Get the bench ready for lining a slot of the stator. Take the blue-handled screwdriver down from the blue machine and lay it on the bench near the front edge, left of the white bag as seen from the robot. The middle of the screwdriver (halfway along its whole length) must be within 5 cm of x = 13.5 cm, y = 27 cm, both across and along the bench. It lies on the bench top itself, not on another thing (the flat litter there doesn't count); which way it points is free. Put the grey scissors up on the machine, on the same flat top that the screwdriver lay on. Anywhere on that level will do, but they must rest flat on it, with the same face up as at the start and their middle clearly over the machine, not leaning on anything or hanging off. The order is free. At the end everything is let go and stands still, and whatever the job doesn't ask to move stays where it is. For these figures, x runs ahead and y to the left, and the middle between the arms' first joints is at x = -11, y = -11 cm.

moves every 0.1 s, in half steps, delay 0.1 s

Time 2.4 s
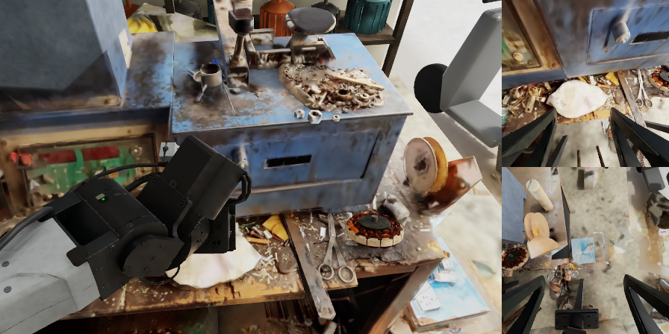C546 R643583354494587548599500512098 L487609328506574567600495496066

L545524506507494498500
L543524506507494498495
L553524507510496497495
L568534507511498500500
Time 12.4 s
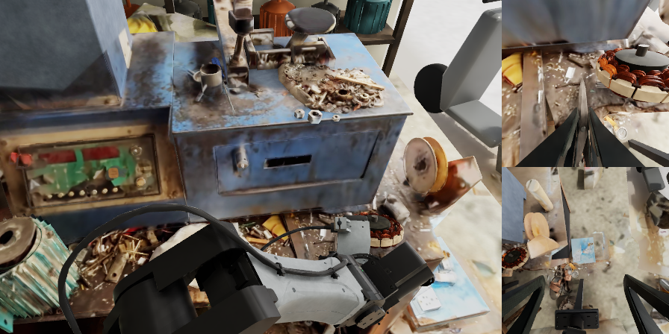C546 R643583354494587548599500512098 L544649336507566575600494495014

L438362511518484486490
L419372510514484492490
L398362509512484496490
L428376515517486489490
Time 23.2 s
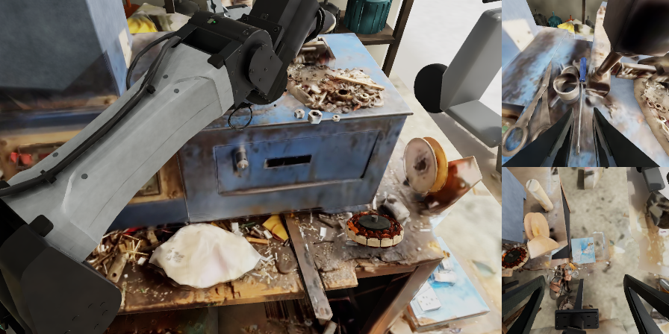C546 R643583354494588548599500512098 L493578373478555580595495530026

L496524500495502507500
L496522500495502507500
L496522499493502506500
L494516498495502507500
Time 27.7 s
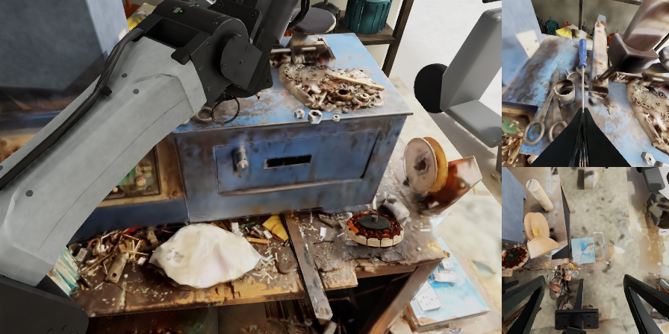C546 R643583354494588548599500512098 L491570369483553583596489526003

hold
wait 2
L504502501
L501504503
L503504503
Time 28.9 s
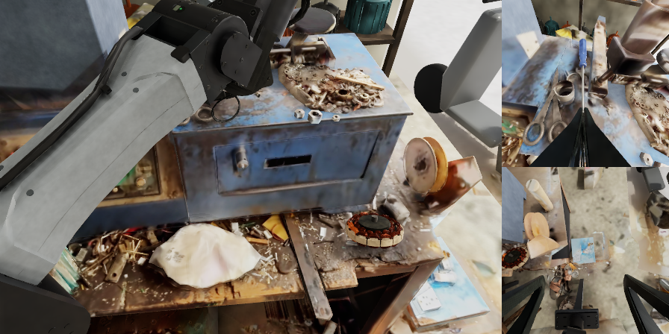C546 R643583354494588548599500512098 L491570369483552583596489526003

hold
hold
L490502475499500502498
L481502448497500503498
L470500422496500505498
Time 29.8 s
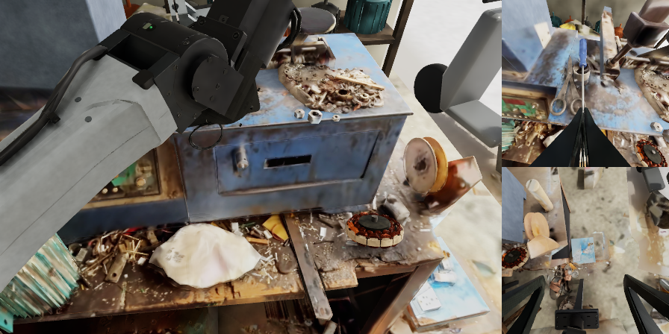C546 R643583354494588548599500512098 L486571355482555581596492526003

L469504429498498506498
L465506412497498507498
L469494435
L467492436504496501498
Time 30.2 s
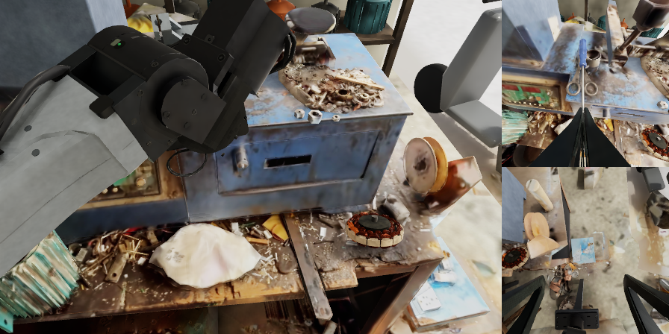C546 R643583354494588548599500512098 L482571345481557580597496526003

L463500428499496504498
L462504415498498506498
L471498440
L466506442501492498498
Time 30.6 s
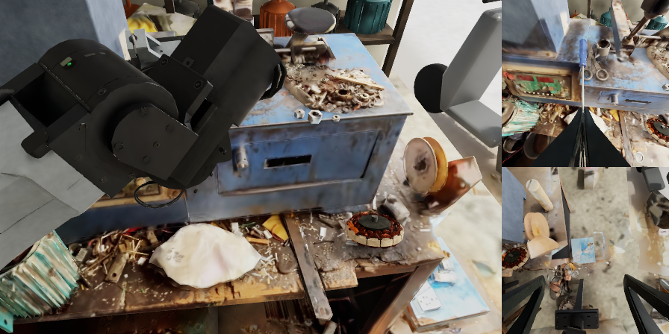C546 R643583354494588548599500512098 L478571334480558579597499526003

L463522435496488500498
L460532425494486498498
L464546443494476487498
L465562461493466480498
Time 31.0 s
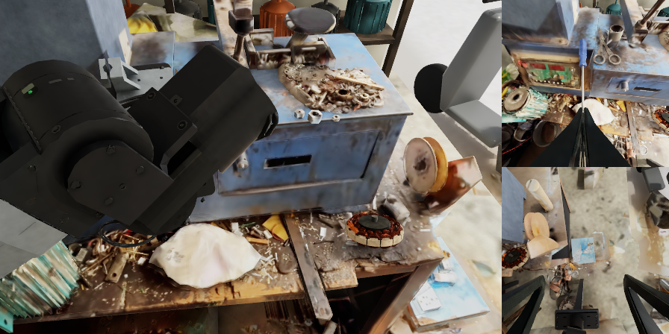C546 R643583354494588548599500512098 L473574323476562575596501529003

L476556478494470483498
L483568489490468481498
L484578498487466478498
L485566501489472485498
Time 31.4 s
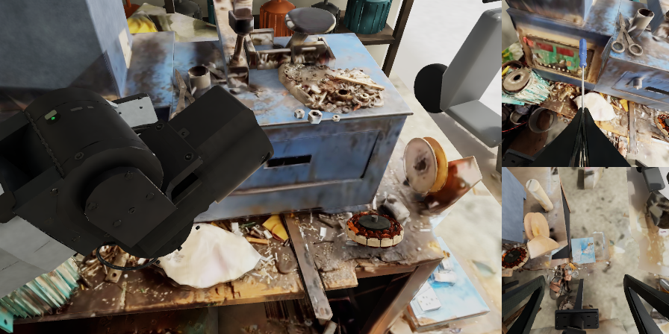C546 R643583354494588548599500512098 L469584320470568567589494546003

L489574500487470482498
L487582501486466482498
L481596499482460480498
L480600497481458478498
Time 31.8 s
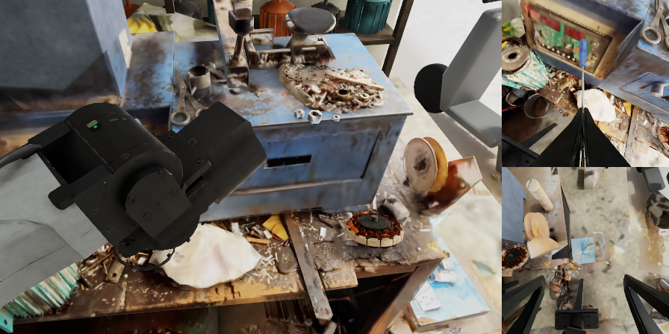C546 R643583354494588548599500512098 L468593322467574559580490559003

L478598491483456478498
L477596487483454478498
L477596483483454478498
L475594480483454478498
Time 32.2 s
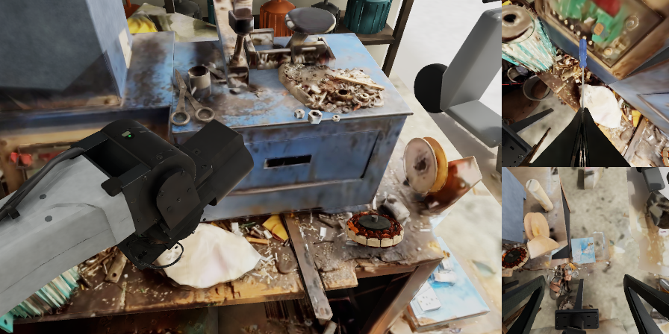C546 R643583354494588548599500512098 L464607322463582545564487576003

L472592477482452480498
L473590475482452480498
L483566477486466486498
L485558473487470489498
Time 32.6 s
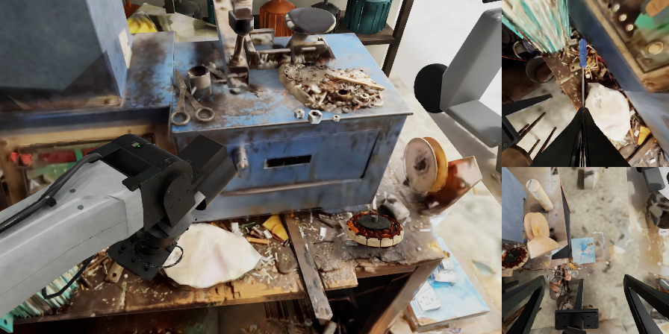C546 R643583354494588548599500512098 L460620320463589528540488591003

L484554475489470489498
L480558473488470491498
L485546477489478494498
L487540478491482495498
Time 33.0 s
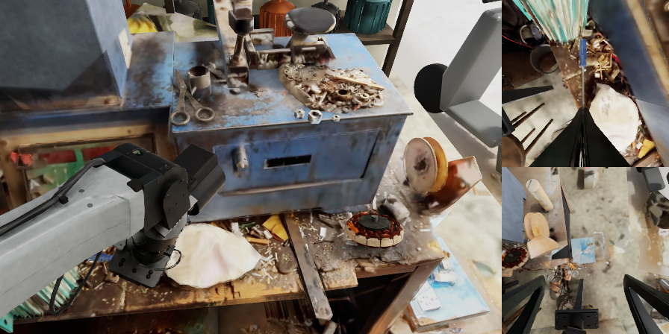C546 R643583354494588548599500512098 L459625319464591521528489595003

L487536478491482495498
L485536477491482496498
L487534478491484496498
L489534479491486496498
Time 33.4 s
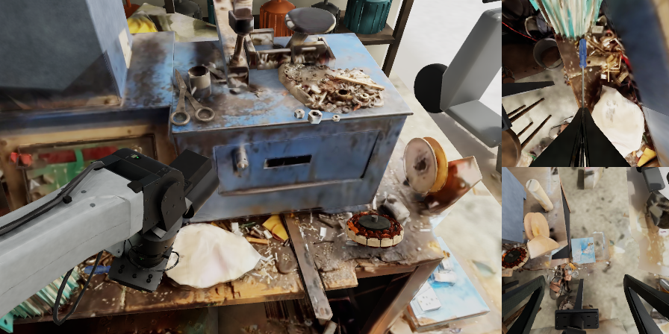C546 R643583354494588548599500512098 L457629318466593516519490598003

L489534479491486496498
L489534479491486496498
L489530479492490499498
L492524482492494499498
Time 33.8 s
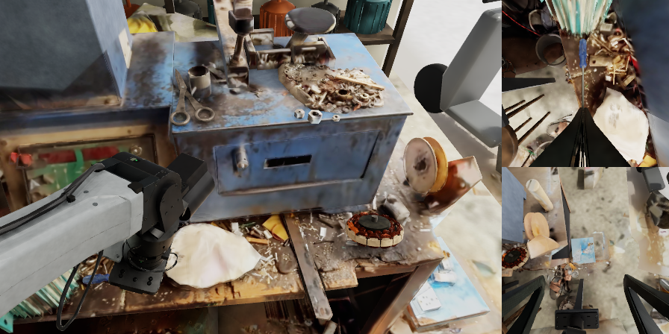C546 R643583354494588548599500512098 L456631317467593513514491599003

L492518482494496500498
L493516485494496500498
L493516485494498500498
L493516485493498502498
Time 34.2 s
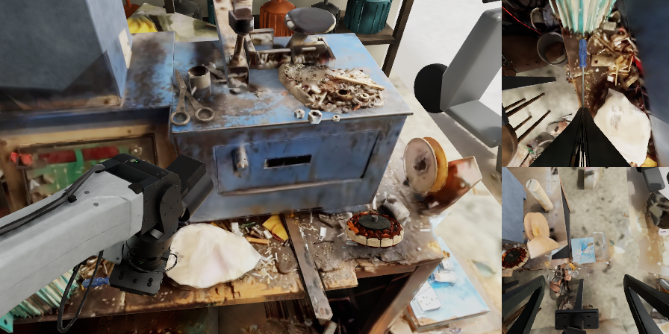C546 R643583354494588548599500512098 L456632316467594511512492599003

L494512487
L497506492
L497504497
hold
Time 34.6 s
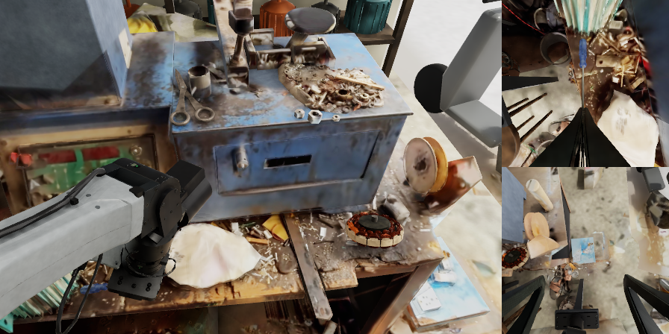C546 R643583354494588548599500512098 L456634315466594509511494599003

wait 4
L500506500500500500506
L500512500
L501524503
L505530504
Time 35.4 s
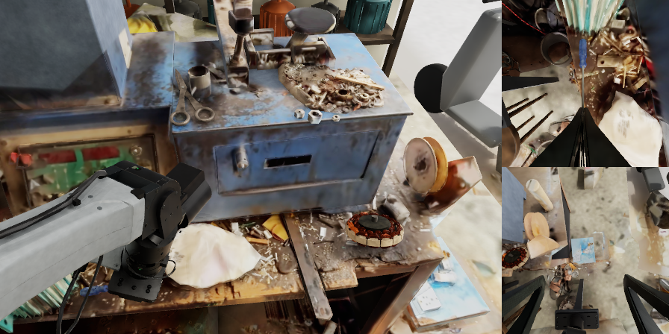C546 R643583354494588548599500512098 L456636315466594509511495599003

L509536504
L514538503
L517542500
L520546499496498500500
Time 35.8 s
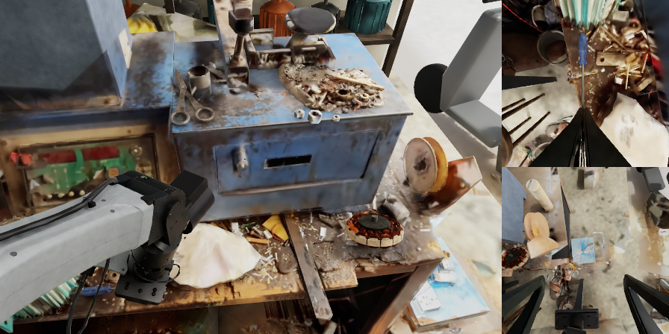C546 R643583354494588548599500512098 L456641316466594509510494599004

L519546496
L519546496
L515532493
L514530492
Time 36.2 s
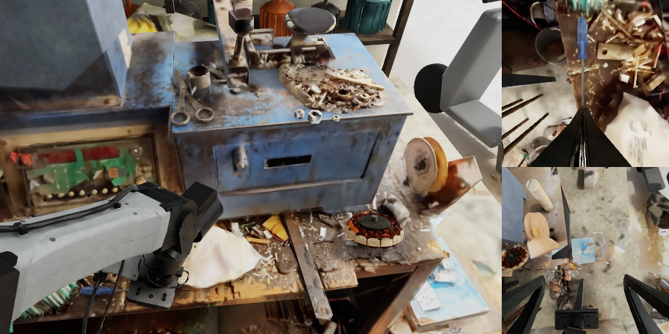C546 R643583354494588548599500512098 L458648317465593508510495599004

L514528492
L514530492
L512522492
L512520492
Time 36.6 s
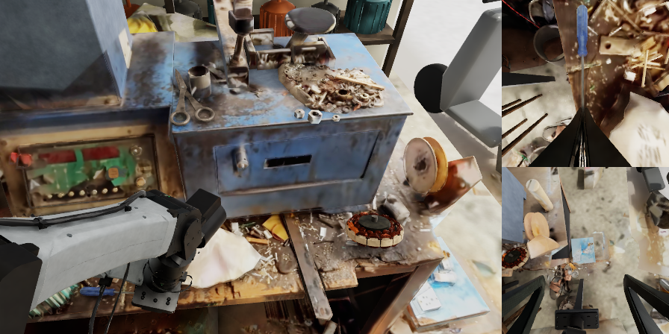C546 R643583354494588548599500512098 L458652317464593508509495599003

L513518494
L513522494
L513522494
L514520492
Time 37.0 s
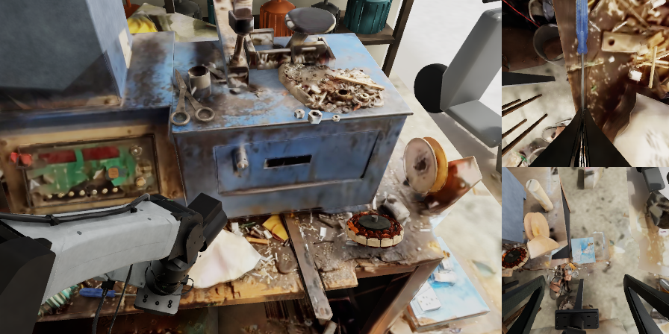C546 R643583354494588548599500512098 L459654317464593508509495599003

L514514492
L511510493
L513506494
L511506493
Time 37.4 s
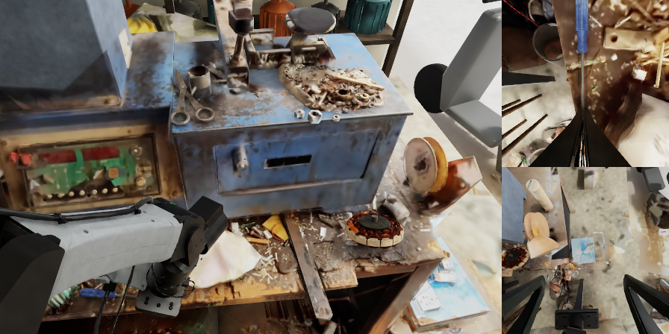C546 R643583354494588548599500512098 L459655317464593508509495599003

L511506493
L511506493
L510504495
L510504497
L507502498
L507502498
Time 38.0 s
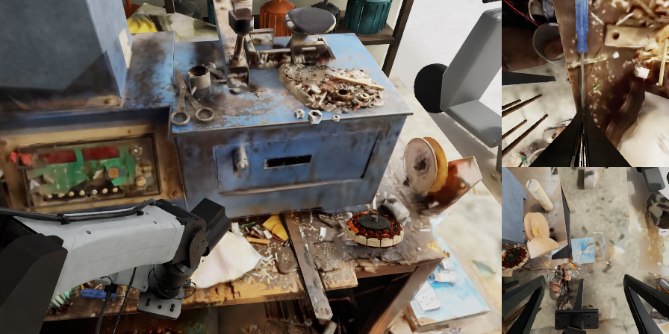C546 R643583354494588548599500512098 L459656316464593508510495599003

L504500500
hold
hold
hold
hold
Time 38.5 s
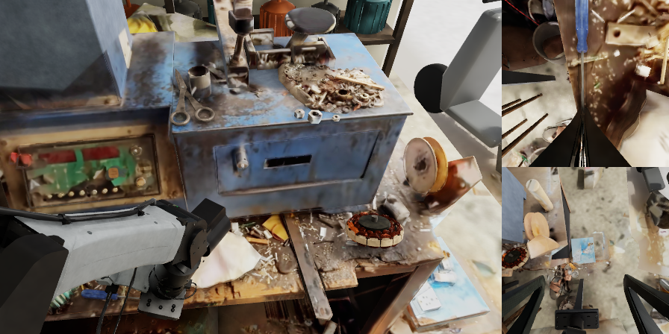C546 R643583354494588548599500512098 L460656316465593508510495599003

L502500501499500497521
L502500501498500499521
L501500498498500499513
L495498502
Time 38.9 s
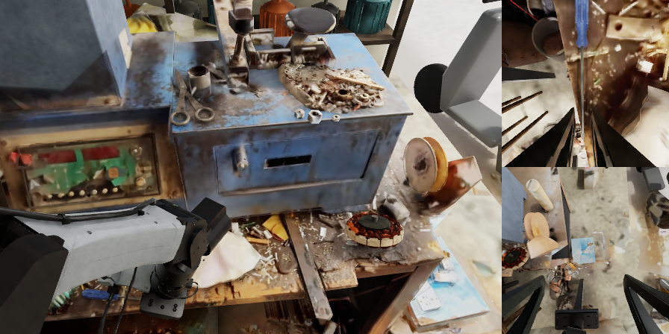C546 R643583354494588548599500512098 L461656316467594507509496599023

L494498504
L493498502
L496480509509500499500
L501462515515500495500
L505444521523500490500
L502432529531500491500
L492414514516502502500
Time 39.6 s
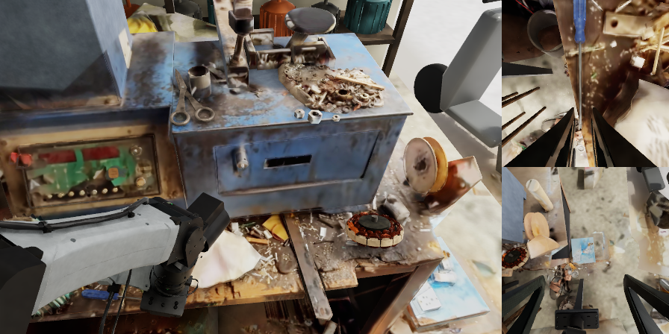C546 R643583354494588548599500512098 L463652317473596512509490599023

L479400499501506515500
L482386502495508519500
L489376513501510520500
L490408520508510514500
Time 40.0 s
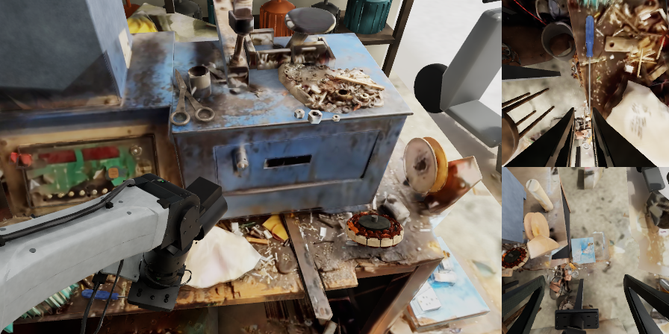C546 R643583354494588548599500512098 L461637312467595502510501599023

L492444527514508509500
L489468524514506509500
L488470521514506509500
L488470521514506509500
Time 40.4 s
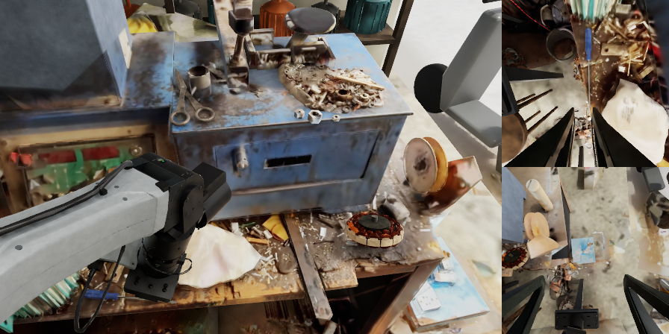C546 R643583354494588548599500512098 L461634313467594503511501599023

L488472521512506509500
L491476518512506507500
L491482512509504505500
L493488506506502502500
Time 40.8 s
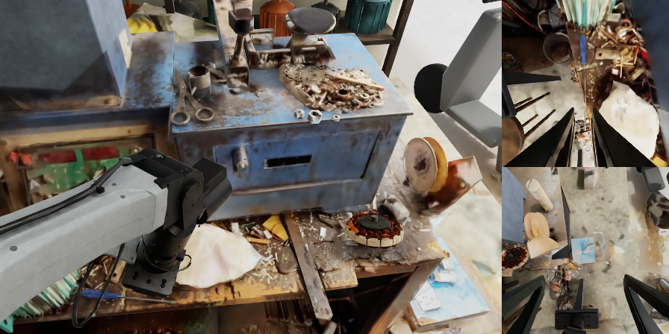C546 R643583354494588548599500512098 L460631315464593508514497599023

L497494503
hold
hold
hold
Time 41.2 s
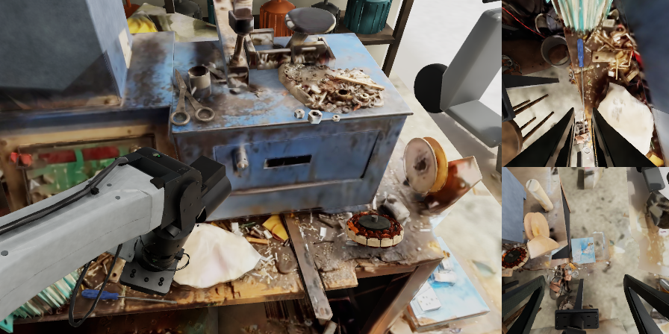C546 R643583354494588548599500512098 L460630315463593510514496599023

L503490508503508499500
L507478515504518500500
L513460528507532498500
L515450534509542499500
L516444536508550501500
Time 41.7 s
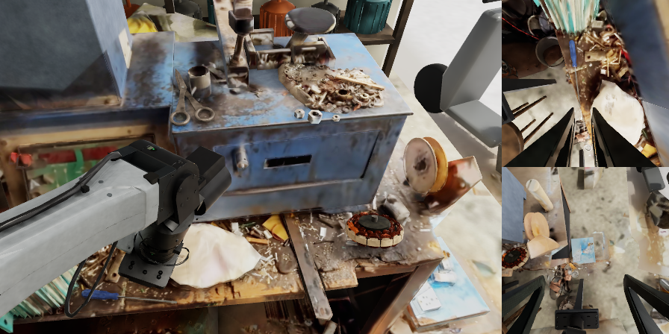C546 R643583354494588548599500512098 L461626318466593516523492597023

L518444537508554501500
L517446539507556503500
L517446539507556503500
L517442539509556505500
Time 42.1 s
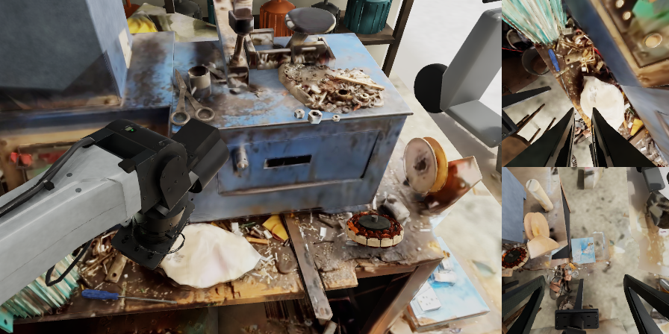C546 R643583354494588548599500512098 L464615325473591531550486585023

L516440538511556506500
L512438537512554509507
L508436535513552511507
L507434533514552514509
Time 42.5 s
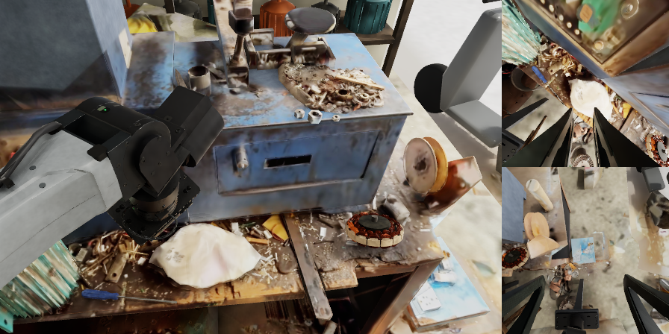C546 R643583354494588548599500512098 L467605330481588543571482568030

L503432531514552514506
L500428528515550516510
L501426526517550517507
L502426524519550518512
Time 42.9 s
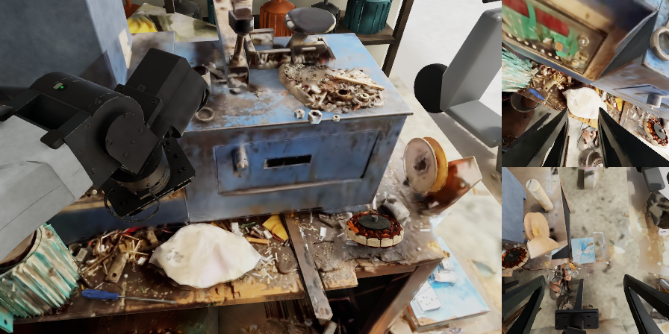C546 R643583354494588548599500512098 L467594334486583554585482549040

L500426522520550520509
L500426522519548522513
L500426522519548522509
L505430527519548522513
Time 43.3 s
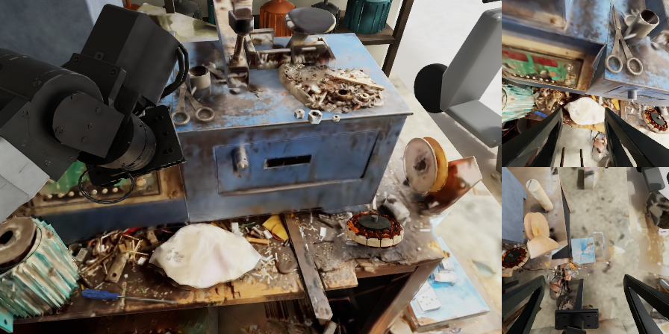C546 R643583354494588548599500512098 L466581337492575566596487526056

L507432533519550522509
L516442549518552520511
L521450564516554519507
L532480579507550515506
